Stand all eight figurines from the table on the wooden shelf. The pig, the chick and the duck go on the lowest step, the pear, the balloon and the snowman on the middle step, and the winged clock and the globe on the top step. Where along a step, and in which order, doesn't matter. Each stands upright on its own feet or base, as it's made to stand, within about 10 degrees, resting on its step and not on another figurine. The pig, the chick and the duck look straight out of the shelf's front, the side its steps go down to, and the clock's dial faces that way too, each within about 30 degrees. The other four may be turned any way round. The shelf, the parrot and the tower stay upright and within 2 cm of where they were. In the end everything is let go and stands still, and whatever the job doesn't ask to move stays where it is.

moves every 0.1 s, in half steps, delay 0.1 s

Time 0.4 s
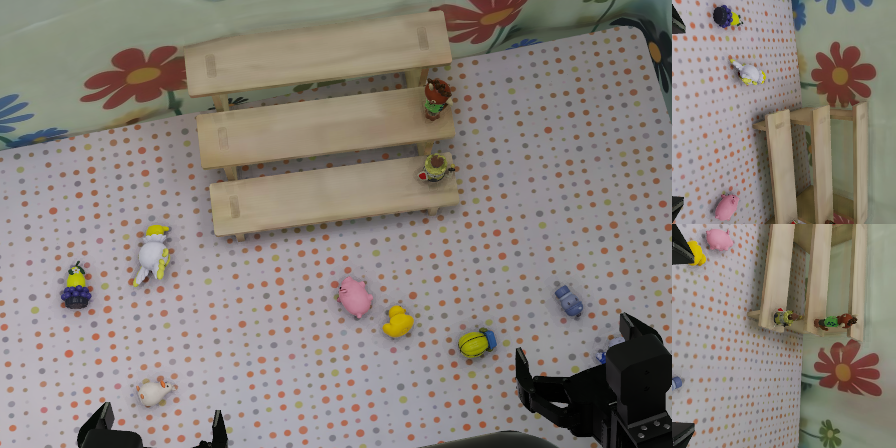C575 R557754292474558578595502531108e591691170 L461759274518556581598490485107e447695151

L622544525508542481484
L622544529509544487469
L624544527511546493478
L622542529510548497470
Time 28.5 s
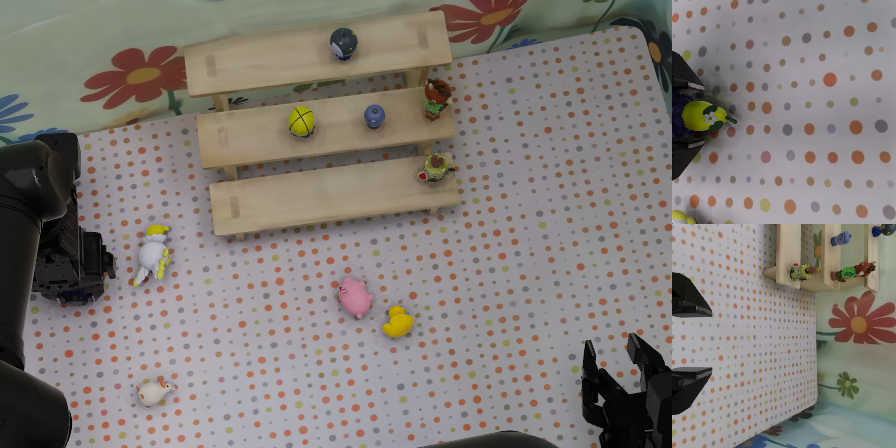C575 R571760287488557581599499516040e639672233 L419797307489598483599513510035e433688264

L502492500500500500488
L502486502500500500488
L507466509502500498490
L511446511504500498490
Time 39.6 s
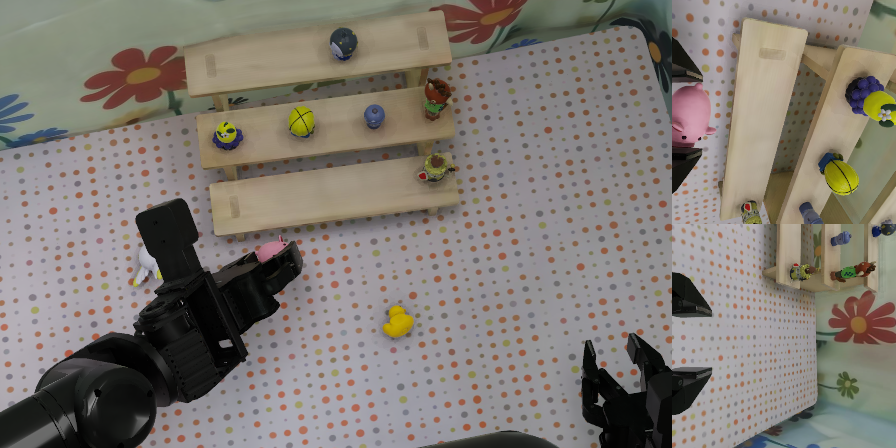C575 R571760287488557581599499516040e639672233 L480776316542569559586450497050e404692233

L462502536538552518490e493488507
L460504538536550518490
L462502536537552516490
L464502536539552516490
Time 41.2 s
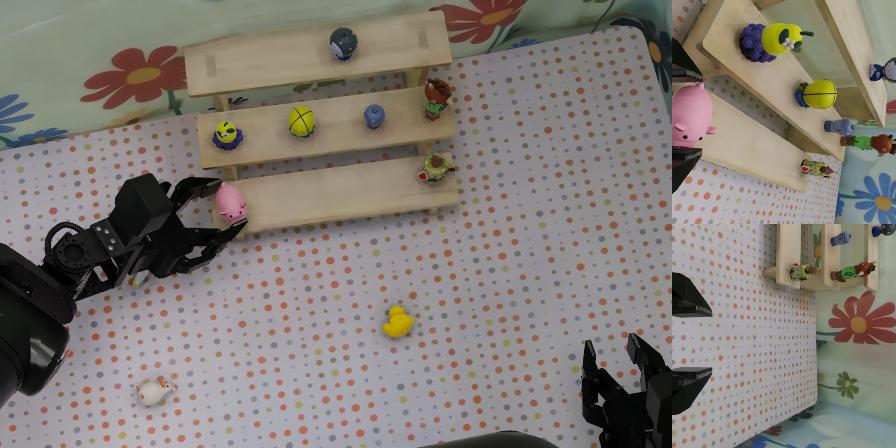C575 R571760287488557581599499516040e639672233 L468779330572551547555500416050e413694242

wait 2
L496506496498500498490
L493512493
L494518495
L500514500
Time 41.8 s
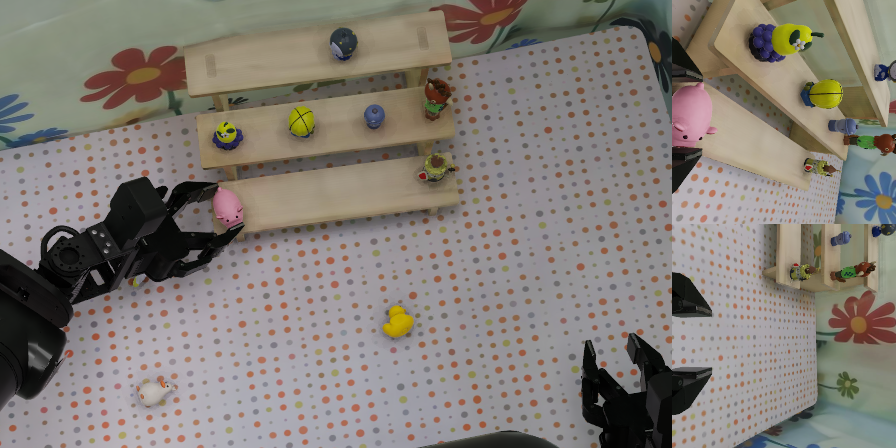C575 R571760287488557581599499516040e639672233 L467781329572551547555499416050e413695242

L502508500500500498519
L500502500500500498519
L500502502500498500514
hold
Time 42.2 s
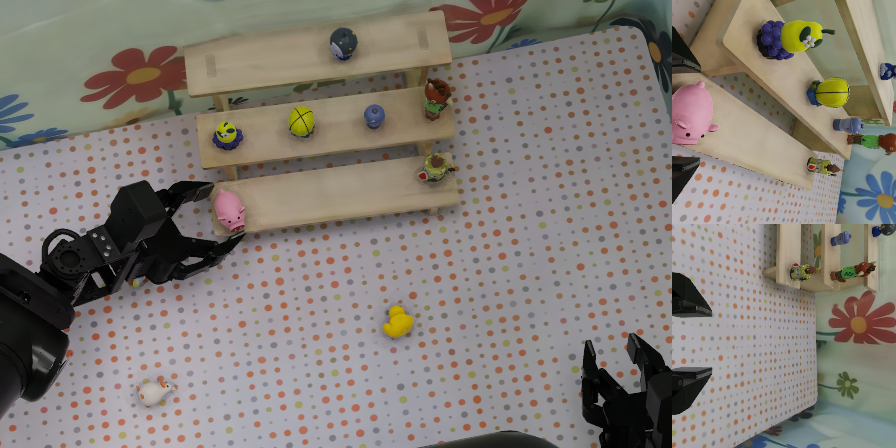C575 R571760287488557581599499516040e639672233 L467782329573550547555499416067e415696242

hold
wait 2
L496496498
L494494495
L478482484498500502500
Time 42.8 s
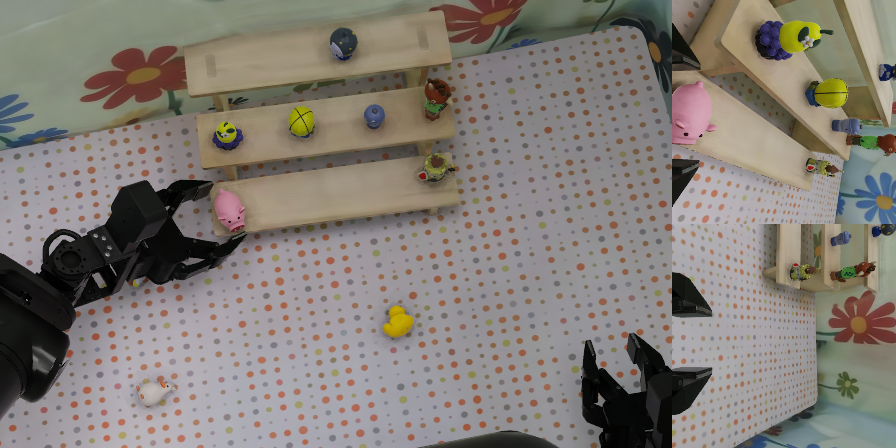C575 R571760287488557581599499516040e639672233 L466781328573550547555499417067e412694241

L465472470498502504500
L456482439488504523500
L461500412476508542500
L470496400471512547489
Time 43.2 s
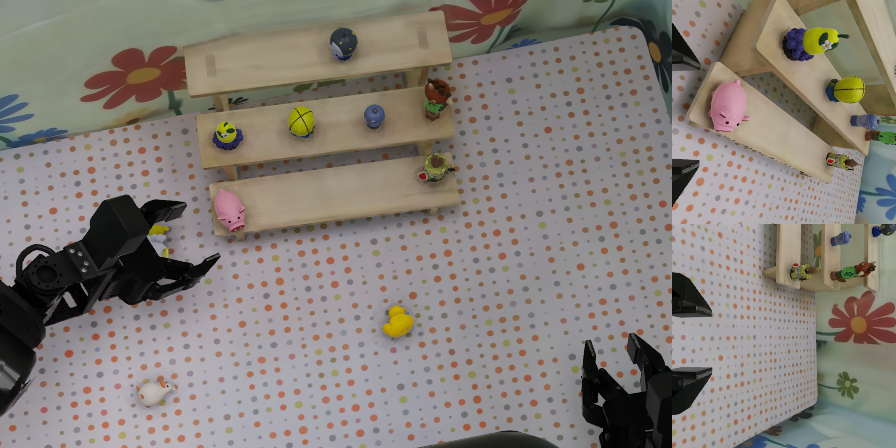C575 R571760287488557581599499516040e639672233 L457780316563567539554499416067e401685236

L474494401473512547489
L474496403473512547483e472458483
L470500402471512547488e486474495
L473498407471510547490
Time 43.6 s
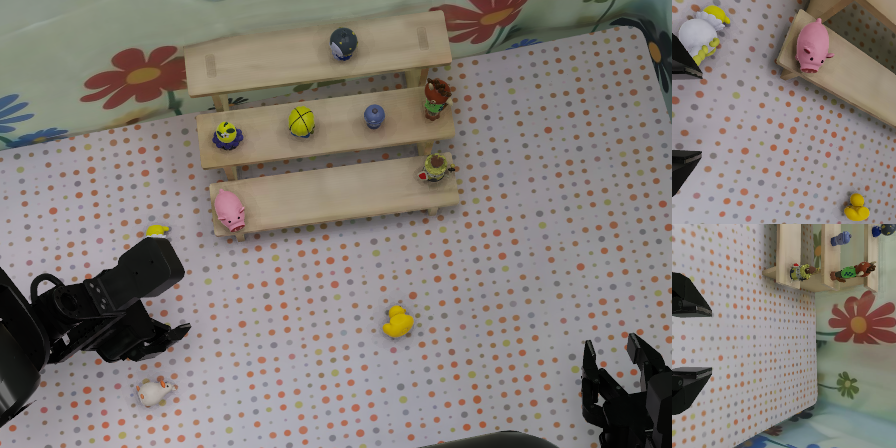C575 R571760287488557581599499516040e639672233 L449782295536592517548498412049e394675234

L469500406471510551495
L480514422476510542500
L484528438480510534500
L490530465488506521500
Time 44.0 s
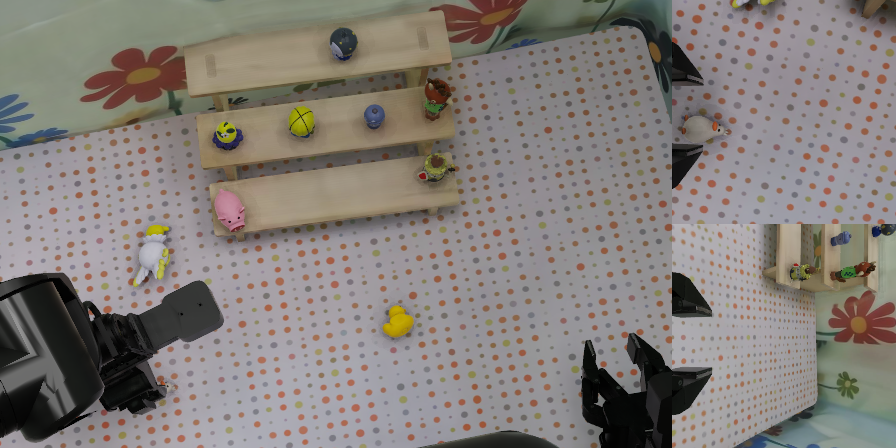C575 R571760287488557581599499516040e639672233 L443785278504600498544497410045e396675238

L501524488495502506500
L496512498
L498504498
hold
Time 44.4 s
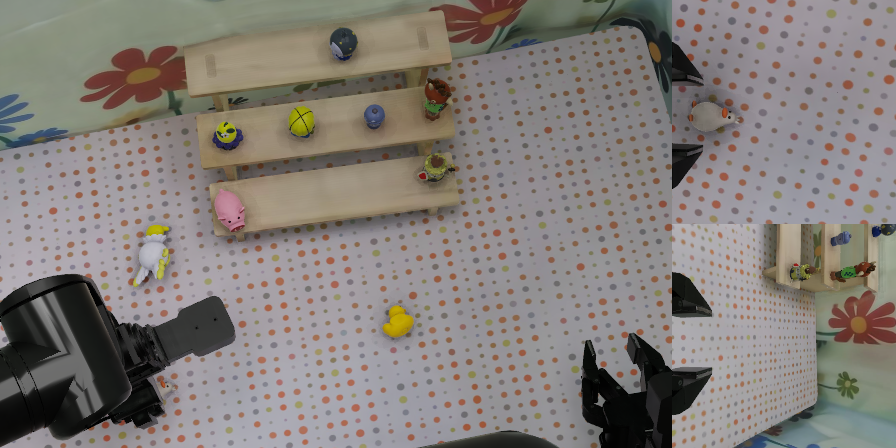C575 R571760287488557581599499516040e639672233 L443787277502600496543496410045e399678241

hold
L502516498
L502532496
L501540492500498500500
L501542494
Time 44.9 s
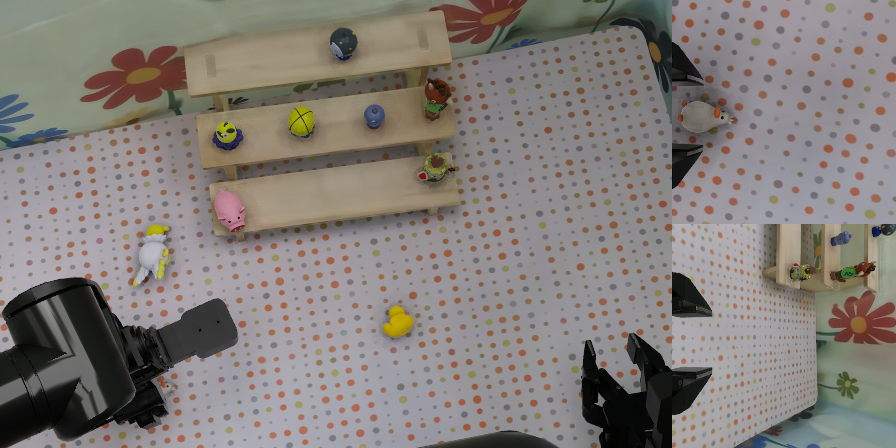C575 R571760287488557581599499516040e639672233 L443792276502600497543496410045e400680241

L501530494
L500516496
L498508500500500500470
L500504500500500500470
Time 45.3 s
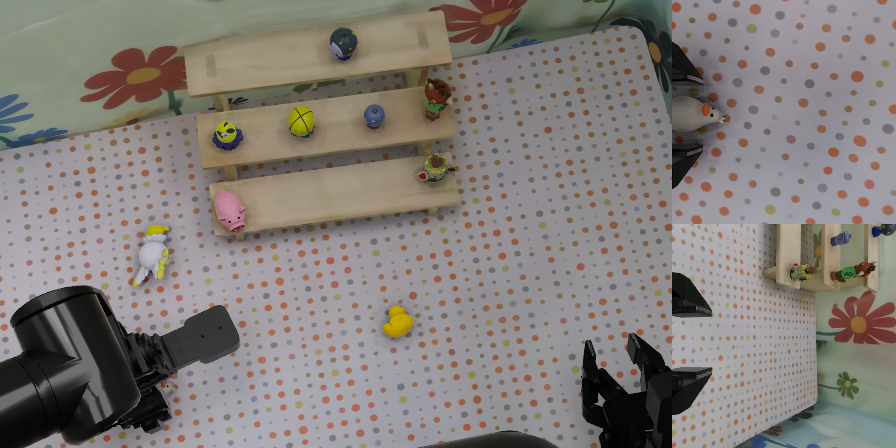C575 R571760287488557581599499516040e639672233 L444796276502600497544496410036e401682241

L500502498498500500479
L500502498498500500488
L500496498500500500488
L500490498500500500488
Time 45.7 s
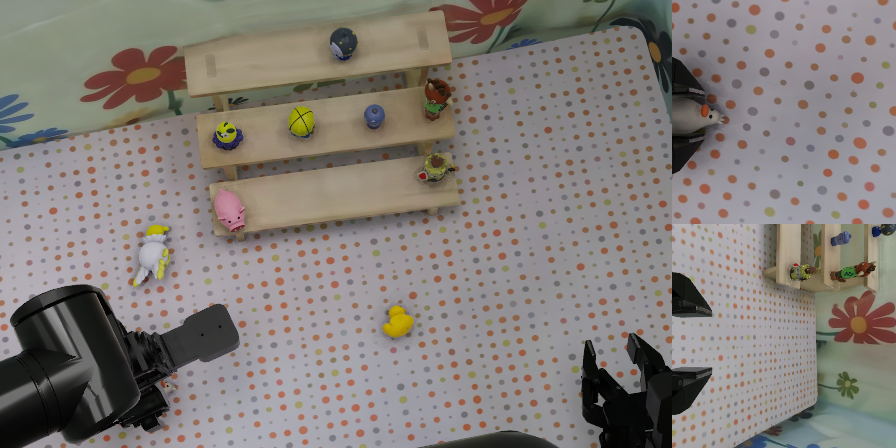C575 R571760287488557581599499516040e639672233 L444796276502600497544496410028e401682241

L506472499
L514454503500502500490
L562466504504514500490
L602488503504524500490
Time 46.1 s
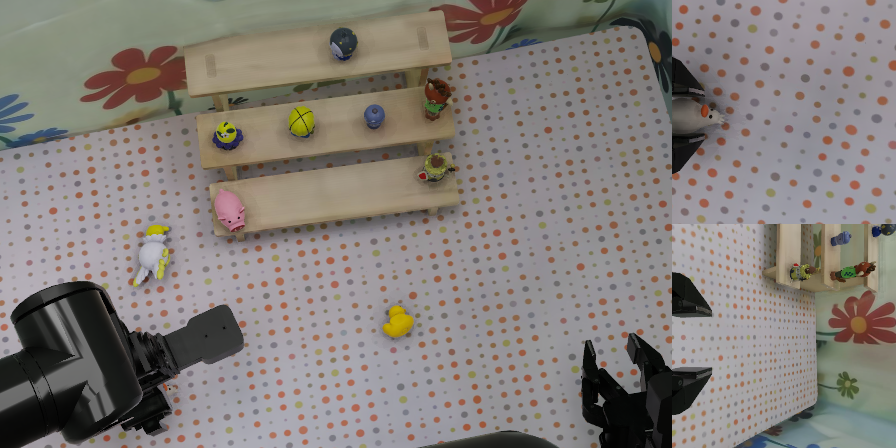C575 R571760287488557581599499516040e639672233 L447791276500600497541497409028e403682243

L632498491500528498490
L621500492502528500490e570544539
L591508491502522498490e557534528
L565516493500514498490
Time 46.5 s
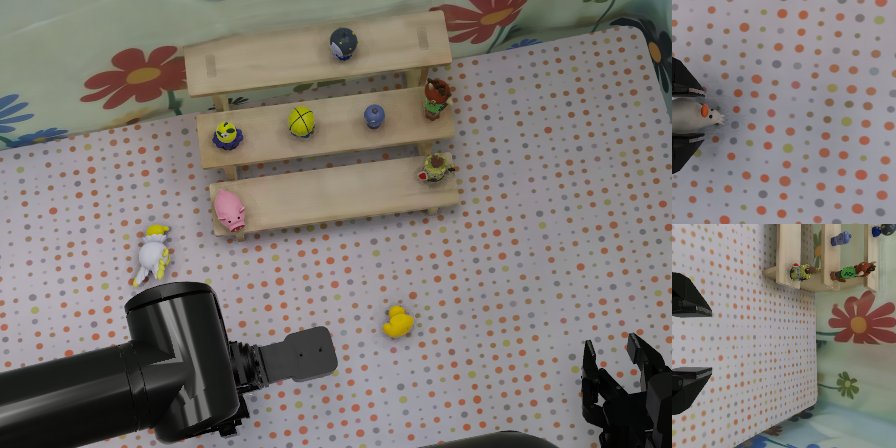C575 R571760287488557581599499516040e639672233 L472791275501600499523498403028e414688250

L523518496500506502490
L506514499
L496508500
hold
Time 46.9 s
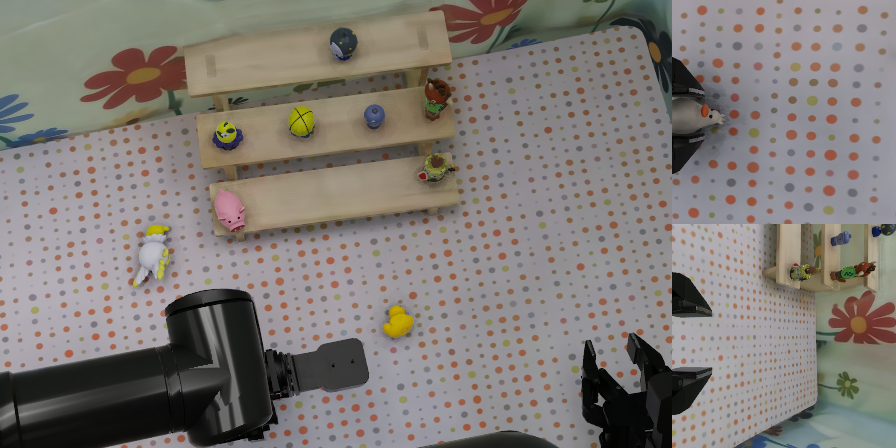C575 R571760287488557581599499516040e639672233 L475793274500600499520499402028e418691252

hold
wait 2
L502506498
L502512496
L500514496
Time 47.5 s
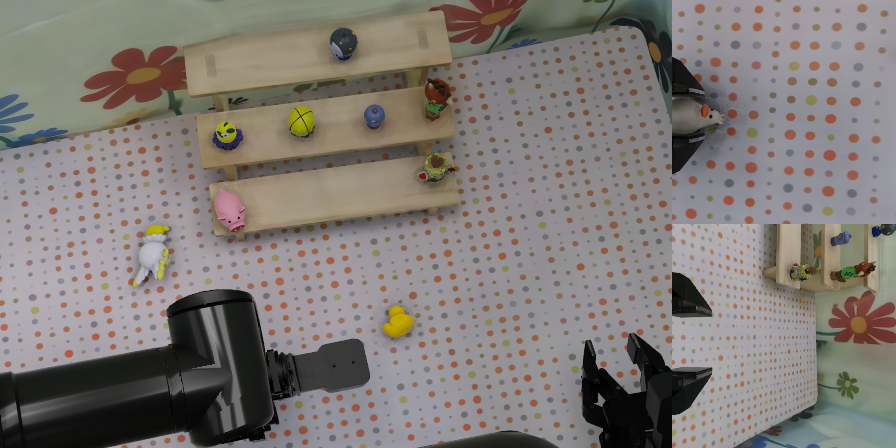C575 R571760287488557581599499516040e639672233 L475795274500600498520498402028e419691252

L498514498
L500508500500500500518
L500502500498500500518
L500500500498500500514e501492508
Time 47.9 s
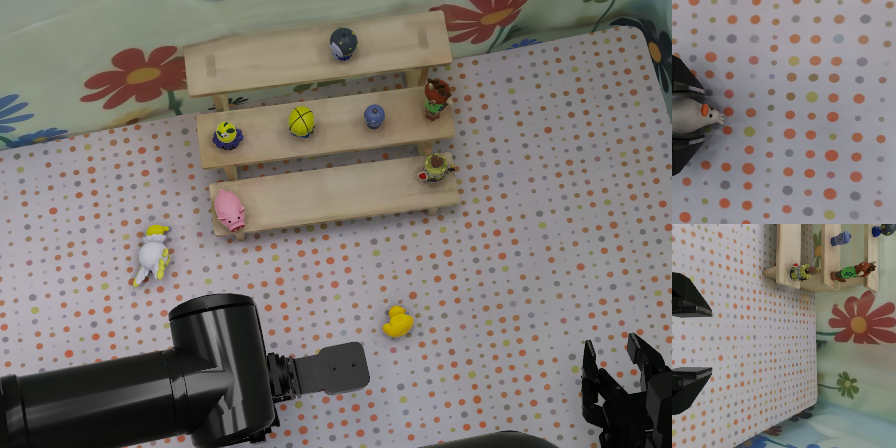C575 R571760287488557581599499516040e639672233 L475796273501600498520498402040e419691252

hold
L497500506
hold
hold
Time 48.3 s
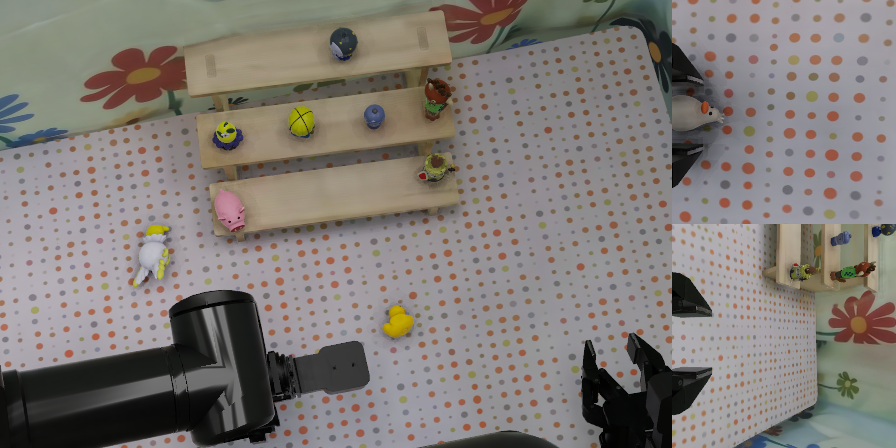C575 R571760287488557581599499516040e639673233 L475796274500600498520498402044e419691253

hold
R484504498496504504500 L500494500
R468508497491510507500 L500488500
R436512495480522518500 L494462499503496492500
R412518493471530525500 L488438501503490486500
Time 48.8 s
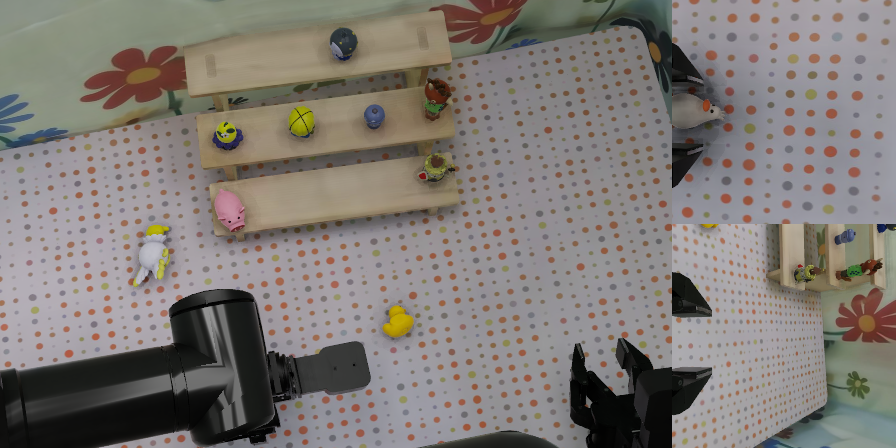C575 R566763285492564576600505507040e636679232 L475793273503600498521497402044e414688249

R390518493466536533500 L468438499506468464500
R382520494462540534500 L454446495510450443500
R378520493462542534500 L423452484504434444500
R378520495462542534500e405598470 L426450476497430449500
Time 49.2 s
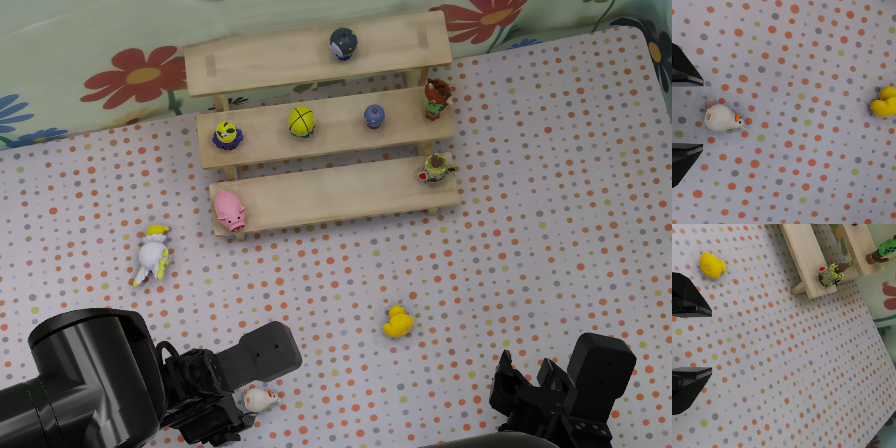C575 R543769282495582557593525474040e623696229 L467781272536593508549489414044e396678231

R382522494460542534500e395588465 L421448482496424465500
R386524490458544534500 L414446479492418479500
R386526490458544534505 L420446480494420499500
R384524492460544534505 L420448478494422516500
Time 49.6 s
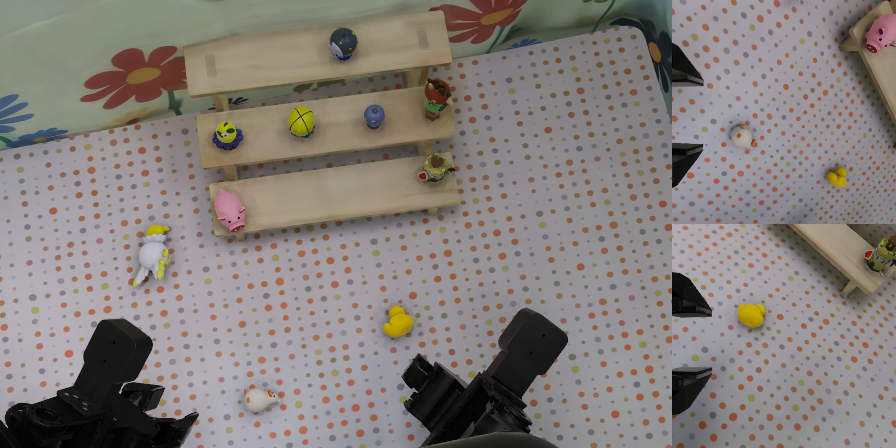C575 R519774279487594532572531438041e601712223 L450770269538587530587477456044e385665209

R386524494458546534500e376542473 L442452480502432524500
R386524490456544534500e380530477 L450462483505442533500
R389528488456546534500 L478476482502464524500
R388528490456546534500 L491488487500480516500
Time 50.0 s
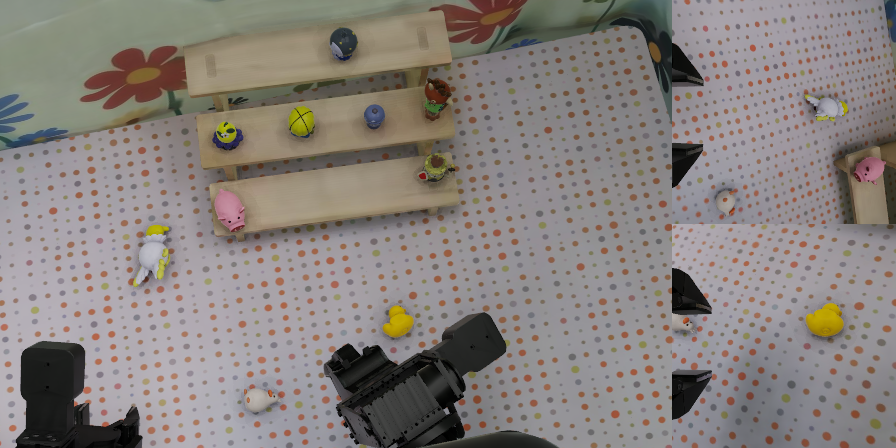C575 R495780276470595509540521411044e579719220 L438762267504591542600497496044e383657202

R405534490463540528500 L497496494501490508500
R422540494469534525500e449502525 L505500494
R460534494481518512500e488502537
R489520505
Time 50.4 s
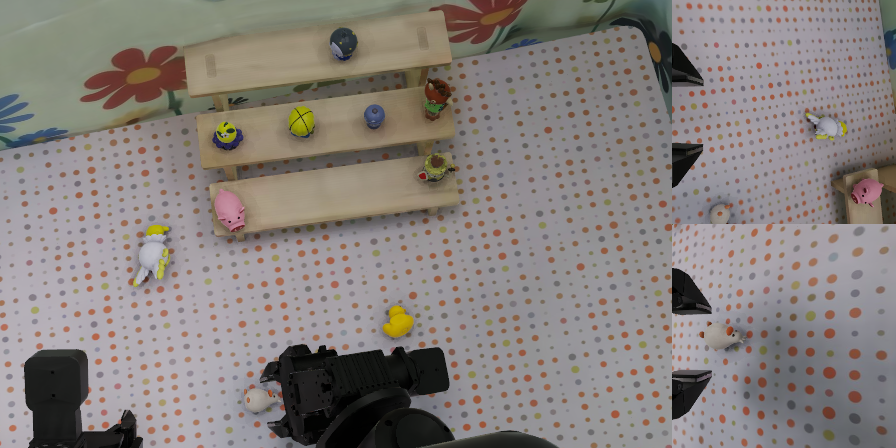C575 R480787274454589497516505401044e565720220 L438761266499591542600500501044e383658202

R496508504
R496502500e503500510
R496498502e505500511
R500498504
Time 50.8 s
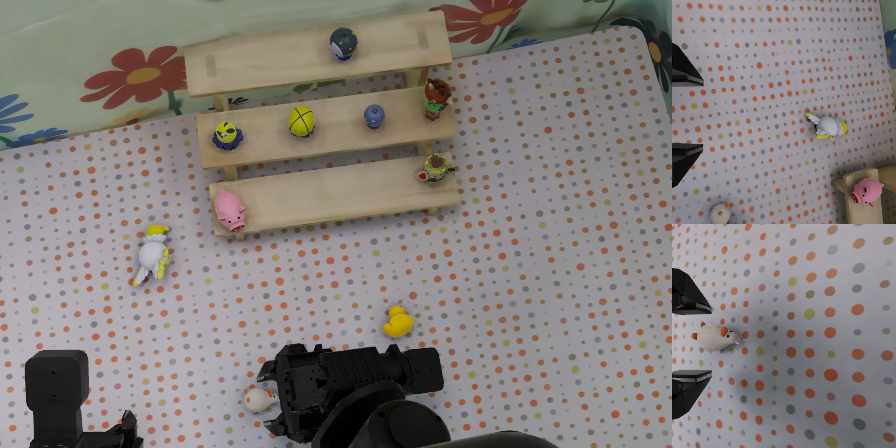C575 R479788274455589497516505401044e565720223 L438761266499591542600500501044e383658202

hold
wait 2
R492514503
R485528505
R482534500
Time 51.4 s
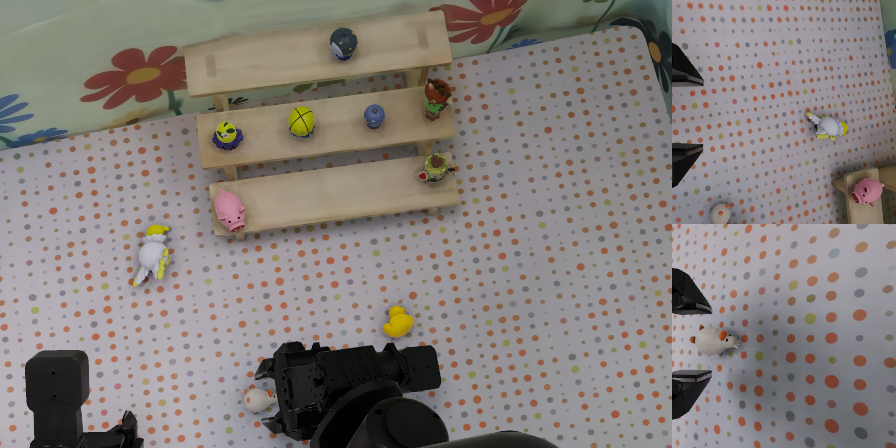C575 R478790275455589497516505401044e565720225 L438761266499591542600500501044e383658202

R484534502e497500532
R488524501e505500533
R498516504
R500508502502500500471
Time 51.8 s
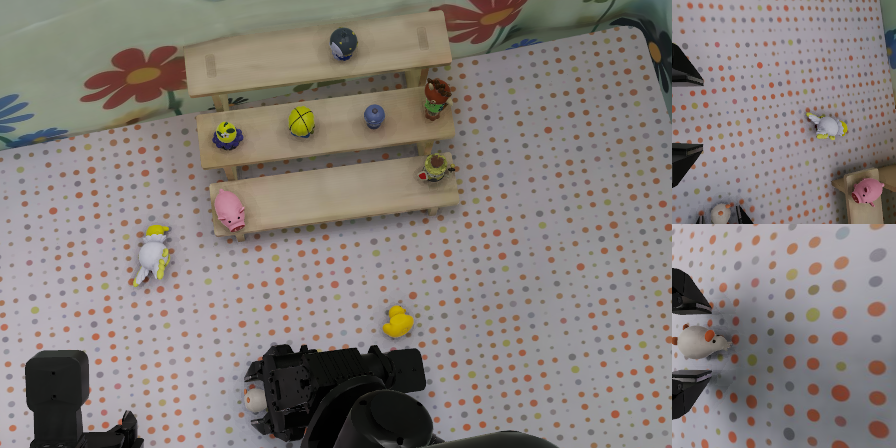C575 R475795275455589497516505401044e563720229 L438761266499591542600500501044e383658202

R500504500500502500471
R500502496500500500480e512500521
R500502496500500500488e512500521
R504494502500498498488
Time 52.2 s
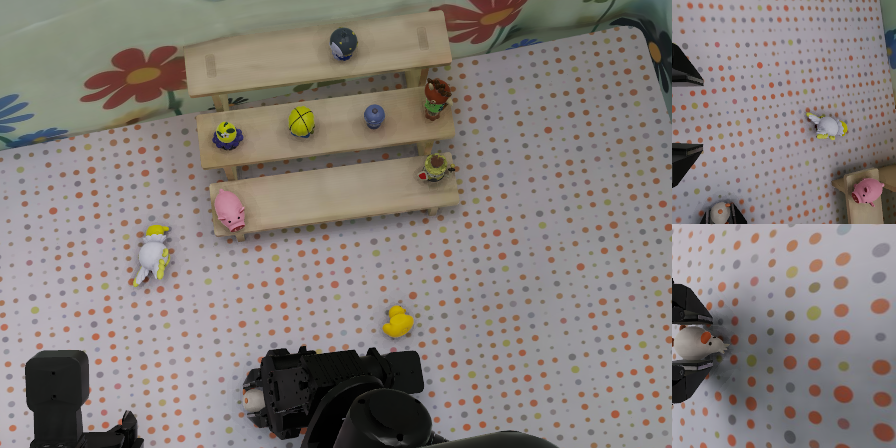C575 R475796275454589498515506401028e564720231 L438761266499591542600500501044e383658202

R502488500500500500488
R504468517512492497490
R511454531525482491490e531494549
R514462558548464483490e538490576
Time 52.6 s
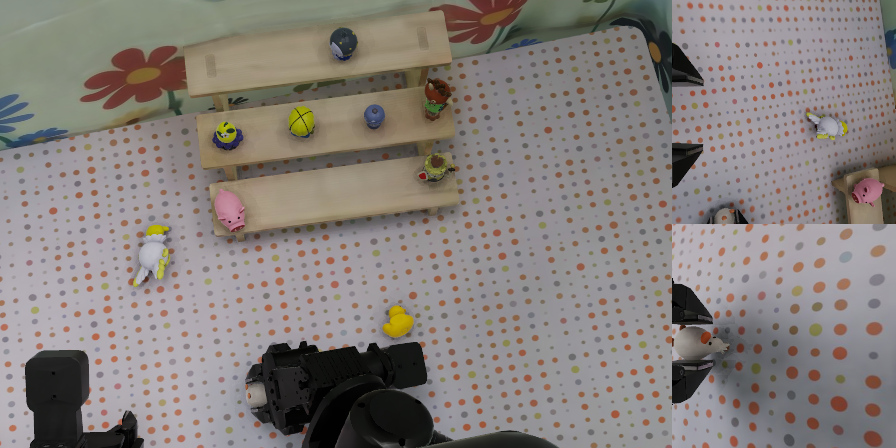C575 R476790278457590503521513403028e567719236 L438761266499591542600500501044e383658202

R518474578569448477490
R524484581573444473490
R526486579573446473490
R526486579573446473490
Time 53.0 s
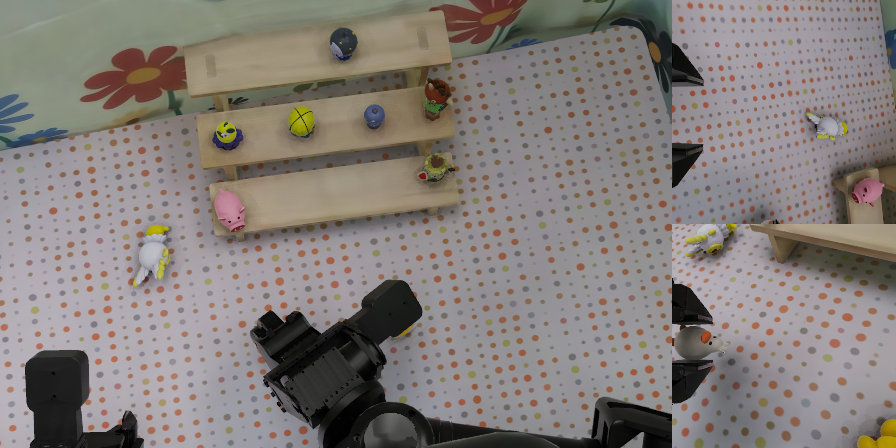C575 R480784295466587536559550436028e574716249 L438761266499591542600500501044e383658202

R528488579571446473490
R528488579571446473490
R530490581571448471490e532476540
R530490580571448471490e529478533
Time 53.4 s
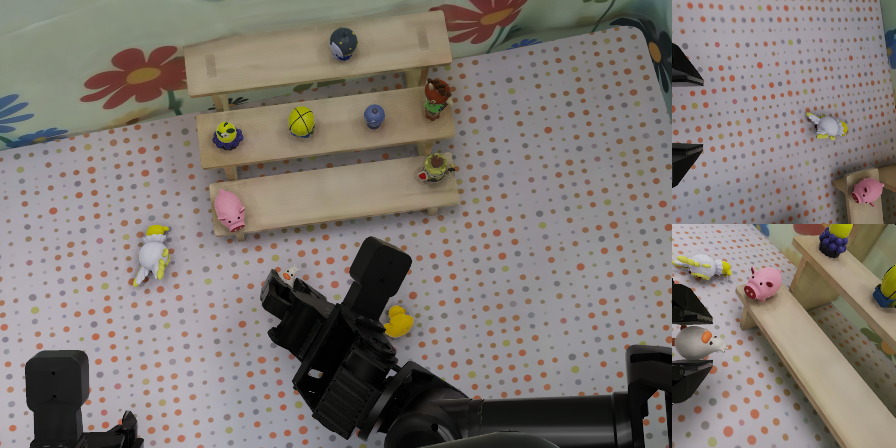C575 R483780312460565564583555496028e580711259 L438761266499591542600500501044e383658202

R532490578571448473490
R530490580571448473490
R530490580571450473490
R529496571567454475490
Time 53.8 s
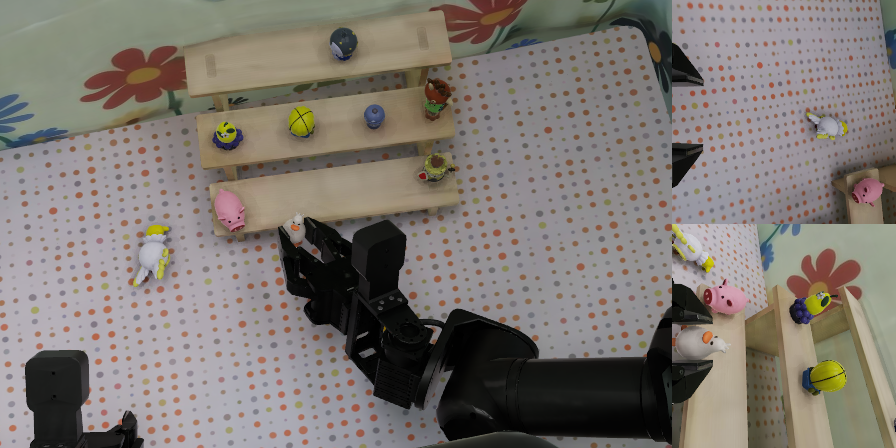C575 R487777327442536573581525552028e582708265 L438761266499591542600500501044e383658202

R528504563561458476490
R518512538533476487490
R514518520511494495490e479512486
R504508502
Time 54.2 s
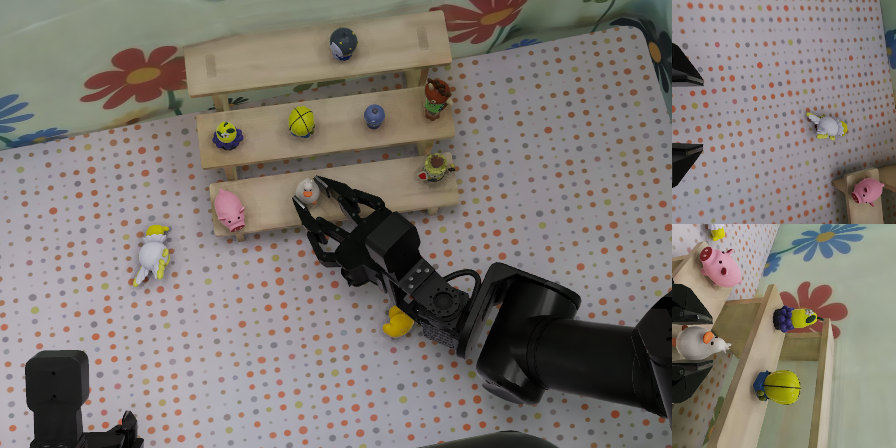C575 R489778334431523568570500571028e577708266 L438761266499591542600500501044e383658202

R508504503
R508498505
R506498505
R506498505
R506498505
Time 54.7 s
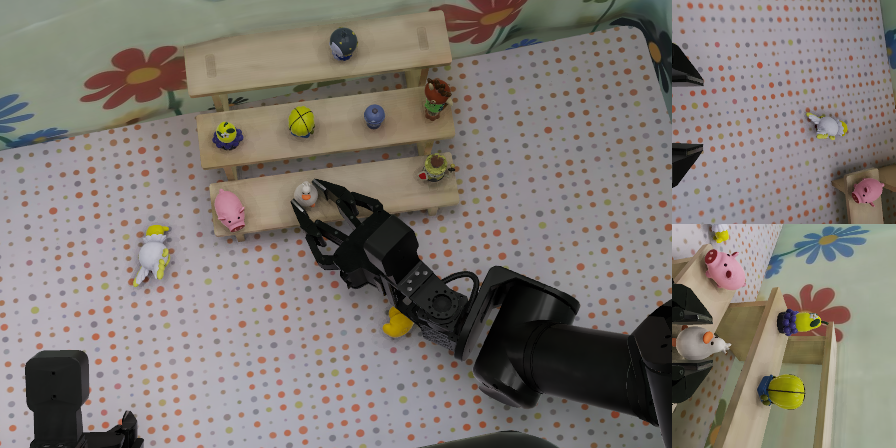C575 R490779334431523569571500571028e576709265 L438761266499591542600500501044e383658202

R504498502
hold
hold
hold
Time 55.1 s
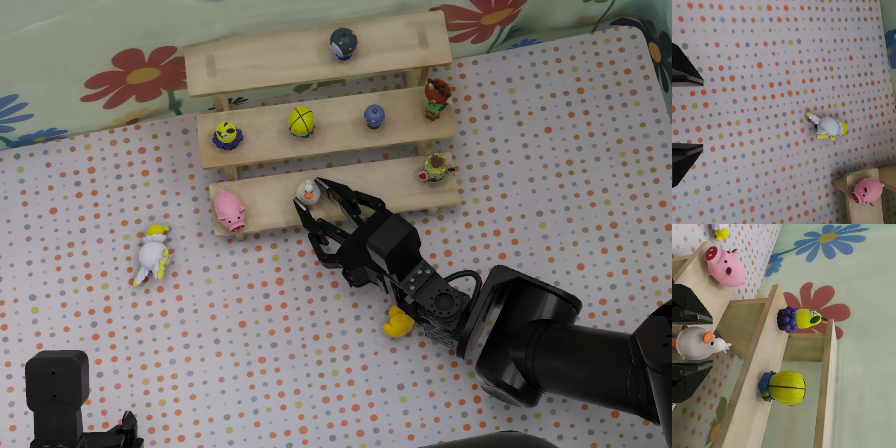C575 R490779334431523569571500571028e576709265 L438761266499591542600500501044e383658202

R502506500
R504514500502498498490
R504518498
R502516498
R500508500500502500518
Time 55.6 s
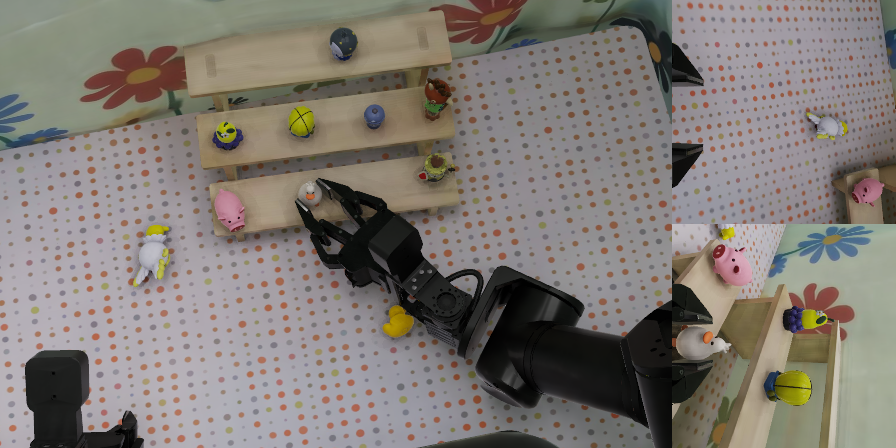C575 R491781335430523568570499572028e574710264 L438761266499591542600500501044e383658202

R500504500500502500518
R502502500500502500514
hold
hold
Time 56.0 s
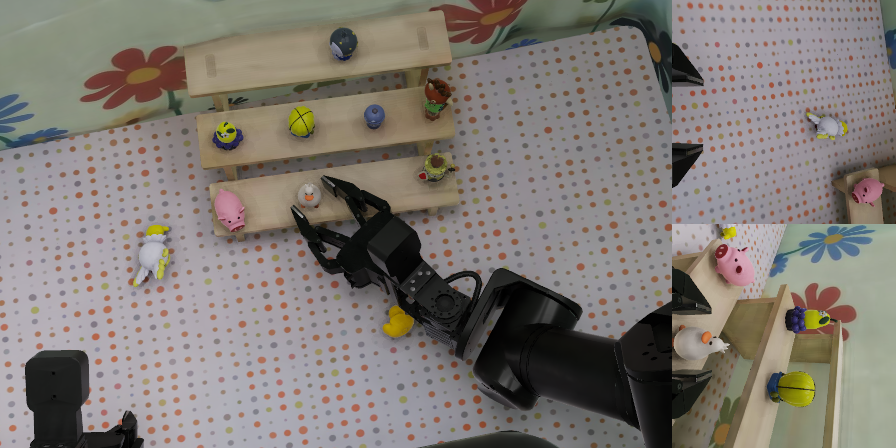C575 R491781335431523568570499571044e573710263 L438761266499591542600500501044e383658202

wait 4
R504498496 L501508512506500499500
R507496493 L502516524510502499500
R525490474 L503536547522504498500
R541484458 L505548569536506498500
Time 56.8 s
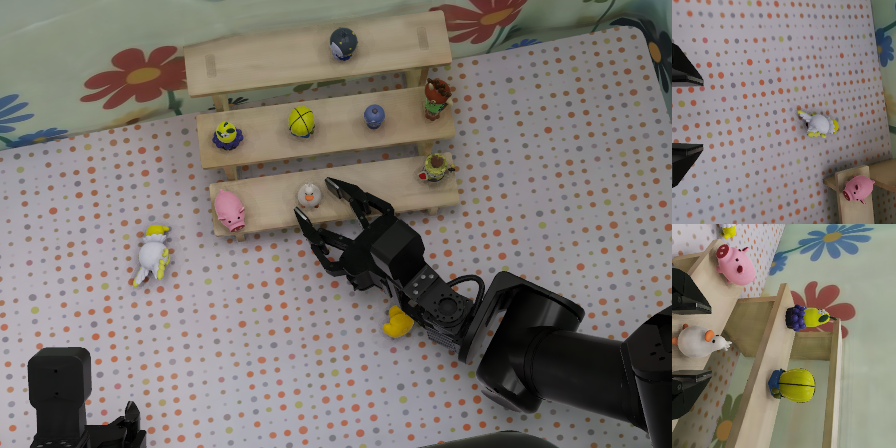C575 R493780332432523569571499570044e580708263 L439764273501585552600499499044e385664204

R574478441494502497500 L504564575543506496508
R596472431490506495500 L502570583545508497508
R608468429489510493500 L500574582545508497510
R611468433487514493500e622446470 L500570582547506497506
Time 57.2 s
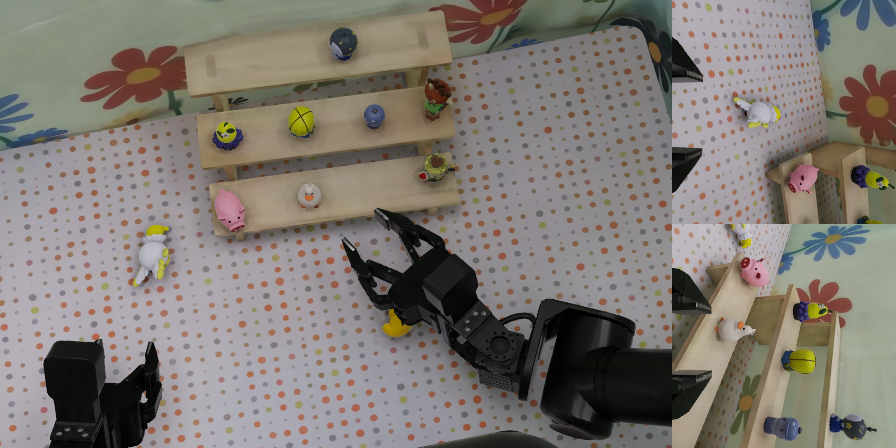C575 R512775320437528572575500566044e601701262 L441775292508562578600497492053e392681210

R613470433485514490500e613444457 L498568574542506498500
R618470432485516490500 L497562572540506500500e597614514
R616470432485516492500 L495552564532502501500e599598512
R616472430483516492500 L491548551524498500500
